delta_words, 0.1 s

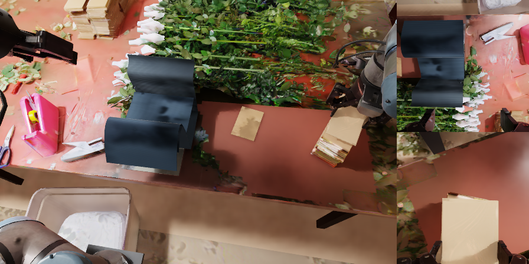R 341 610 357, 0 100 1, -86 -1 50, 75. L -307 328 356, 9 88 47, -98 0 18, 87. Camera 757, -8 87 48, 100 9 0

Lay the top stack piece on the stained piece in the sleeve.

R left 26 up 6 away 7 ccw 19 close 16
